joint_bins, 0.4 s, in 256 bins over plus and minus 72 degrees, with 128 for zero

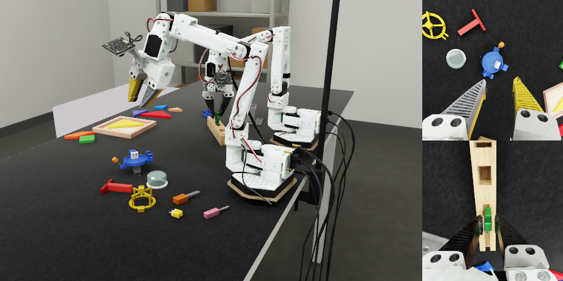R joints 2 3 18 69 45, 201 -122 59, 2 1 -100, 78 63 2, 7. L joints -19 -14 -3 88 -26, 214 159 159, 33 8 -94, 91 -28 30, 24. Camera -224 738 340, 42 -84 -35, -89 -45 0

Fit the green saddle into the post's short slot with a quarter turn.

127 130 125 127 128 0 128 128 128 128 128 54
